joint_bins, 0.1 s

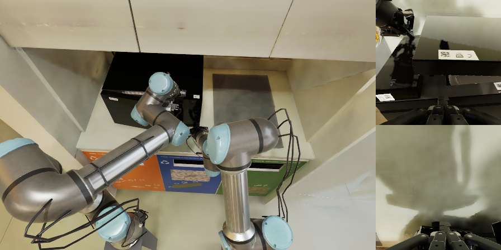R joints 107 -51 128 -220 -88 -2, 557 12 39, 74 27 -61, -34 94 0, 0. L joints 50 -95 112 -138 -72 -26, 565 116 326, 58 -8 -81, 14 99 0, 0. Camera -112 35 1095, 54 1 -84, 5 -100 2

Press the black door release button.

128 124 132 128 128 128 0 128 130 132 122 128 128 0
